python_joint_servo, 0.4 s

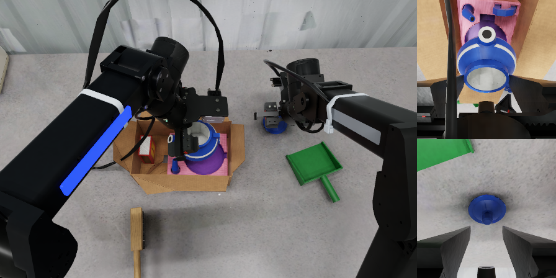R joints 0 120 76 -24 1 3, 452 -260 72, 33 -2 -94, 7 100 1, 43. L joints -29 129 115 -64 19 63, 394 -30 169, -4 -38 -93, 100 -7 -2, 66. Camera 139 -20 740, 38 -6 -92, -12 -99 1
right.servo_j([0.000, 2.096, 1.318, -0.416, 0.024, 0.053])
right.gripper.move(0.043)
left.servo_j([-0.507, 2.259, 2.010, -1.125, 0.333, 1.102])
left.gripper.move(0.066)

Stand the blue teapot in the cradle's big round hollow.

left.servo_j([-0.534, 2.309, 1.859, -0.914, 0.361, 1.136])
left.gripper.move(0.025)
